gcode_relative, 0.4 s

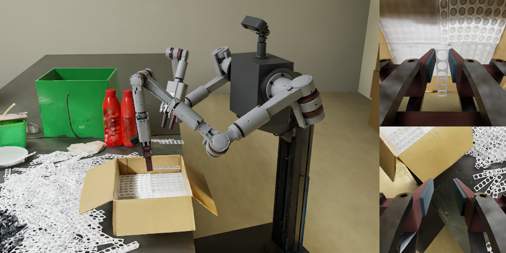R 435 0 204, 36 29 -89, 63 -78 0, 31. L 594 288 168, -9 4 -99, -22 -98 -2, 20. Camera 941 1678 839, -32 -88 -34, -94 34 0

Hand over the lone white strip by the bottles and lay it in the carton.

T1 G91 G1 X3.9 Y0.2 Z-0.4 A0.1 B0.6 C-1.5 S32.0
T2 G91 G1 X0.4 Y1.2 Z-0.6 A-0.1 B0.1 C0.0 S17.7
